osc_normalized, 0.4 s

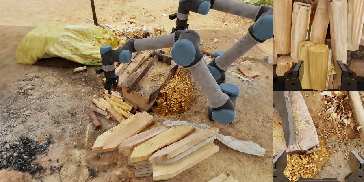R 331 -188 325, 2 -1 -100, -66 -75 -1, 85. L 720 220 107, -13 21 -97, -37 -92 -15, 46. Camera 345 1185 1012, 16 -73 -67, -98 -21 0

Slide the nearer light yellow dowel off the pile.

[0.000, 0.000, 0.000, 0.000, 0.000, 0.000, -1.00, -0.007, 0.015, -0.050, 0.000, 0.000, 0.000, -0.07]
